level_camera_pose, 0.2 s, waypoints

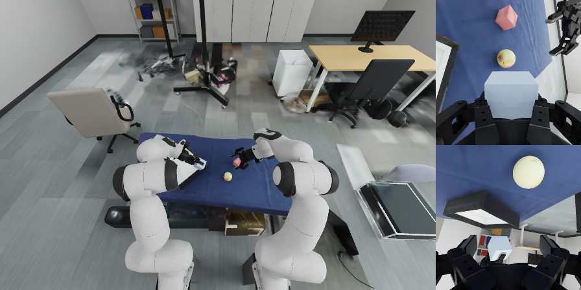R 93 972 654, -85 51 -11, 20 13 -97, 85. L -130 969 636, 79 60 -15, 54 -78 -31, 43. Camera 1149, -1 77 64, 100 1 0
R523743414415551489520513403085 L467742409579560485554422469043

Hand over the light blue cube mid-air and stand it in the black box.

R527745419426566487530514406085 L456748412563575483565436458003
